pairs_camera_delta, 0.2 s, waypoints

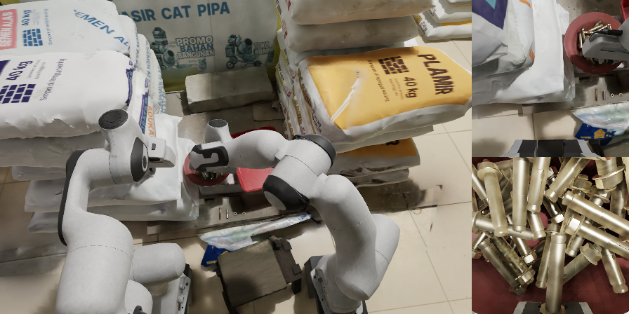R -102 79 1266, -12 72 68, 99 9 8, 15. L -286 36 942, 2 45 89, 100 -2 -1, 17. Camera 1302, -2 -50 -87

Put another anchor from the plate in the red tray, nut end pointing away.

R: position x=+6 y=-22 z=-24 rotation rx=+0.4 ry=-3.1 rz=-5.5 grip=-6 | L: position x=+0 y=+0 z=+0 rotation rx=+0.1 ry=+0.0 rz=+0.0 grip=+1
